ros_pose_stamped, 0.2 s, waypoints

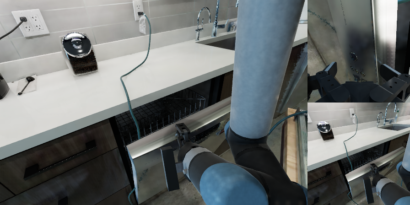R 387 145 -114, 59 -56 -59, 42 -41 81, 85. Camera 236 441 285, 53 -65 -55, -81 -59 -9
pose: {position: {x: 0.3870, y: 0.1453, z: -0.1139}, orientation: {x: 0.820, y: 0.347, z: 0.180, w: 0.418}}
gripper: {position: 0.0849}

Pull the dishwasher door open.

pose: {position: {x: 0.3796, y: 0.1487, z: -0.1170}, orientation: {x: 0.822, y: 0.347, z: 0.175, w: 0.416}}
gripper: {position: 0.0846}
